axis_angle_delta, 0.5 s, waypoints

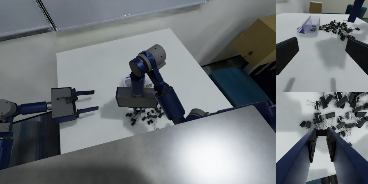R 356 -73 83, 1 0 -100, -29 -96 0, 17. L 464 124 85, 12 -93 -35, -99 -12 0, 86. Base. Head -14 58. Camera 117 -14 655, 51 -13 -85, -24 -97 0

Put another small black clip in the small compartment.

right position: 1.9 -0.1 -0.1; rotation: -0.05 -0.12 0.99 12.5; gripper: 0.4
left position: 0.0 0.0 0.0; rotation: 0.45 0.50 0.74 0.1
base: 0.0 0.0 0.0
head: 0.1 -0.1
